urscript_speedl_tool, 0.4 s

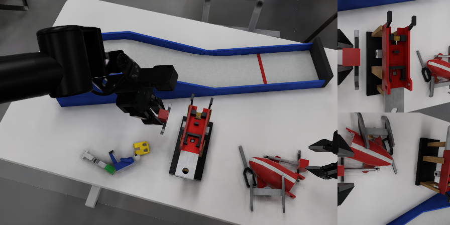R 333 732 246, -48 83 29, 25 -19 95, 40. L -28 740 358, 47 87 -13, -25 -1 -97, 24. Camera 853, 0 90 44, 100 0 0

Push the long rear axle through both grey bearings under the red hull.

speedl(in_tool([-0.113, 0.023, 0.046, 0.37, -0.10, 0.21]), a=5) # right
rq_move(156) # right
speedl(in_tool([-0.035, -0.016, 0.017, 0.03, 0.02, -0.01]), a=5) # left
rq_move(255) # left
